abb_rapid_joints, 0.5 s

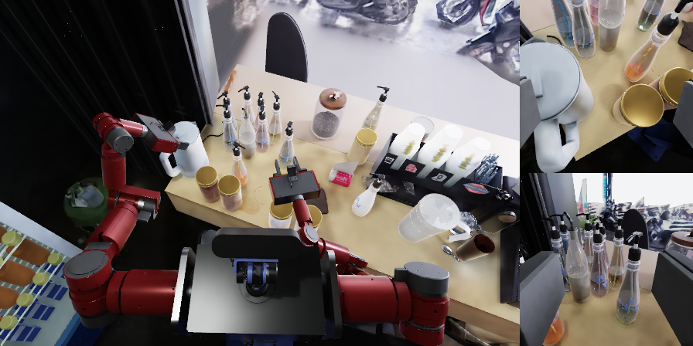R joints 127 -109 23 99 -41 -83 -129, 443 -83 336, 97 22 -12, 22 -98 0, 54. L joints -148 -88 104 -102 -43 116 3, 526 301 355, 40 -50 -77, -74 -67 5, 78. Camera -128 -8 1232, 51 1 -86, 3 -100 0
T_ROB_R: MoveAbsJ [127.4,-109.5,23.5,99.4,-40.8,-82.8,-128.7], vmax, fine, tool0;
T_ROB_R: g_MoveTo 53.9;
T_ROB_L: MoveAbsJ [-147.7,-88.2,104.2,-101.9,-42.8,116.2,3.2], vmax, fine, tool0;
T_ROB_L: g_MoveTo 78.0;

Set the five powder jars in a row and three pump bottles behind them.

T_ROB_R: MoveAbsJ [127.0,-111.1,21.8,101.7,-48.0,-89.6,-129.4], vmax, fine, tool0;
T_ROB_R: g_MoveTo 53.8;
